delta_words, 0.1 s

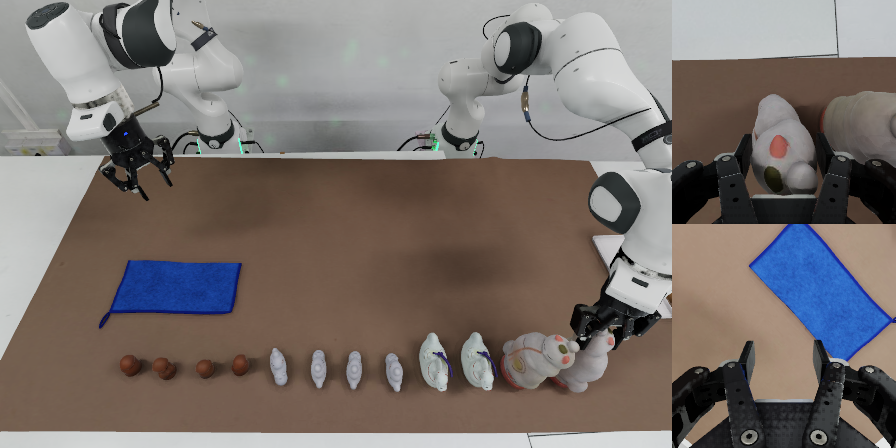R -375 614 544, 19 97 -17, -70 1 -71, 54. L 507 707 247, -1 95 -31, -100 -1 0, 58. Camera 875, 1 80 60, 100 -2 0

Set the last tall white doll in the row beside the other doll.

R right 0 tipaway 0 open 1 L right 3 down 6 away 4 tipaway 1 close 34
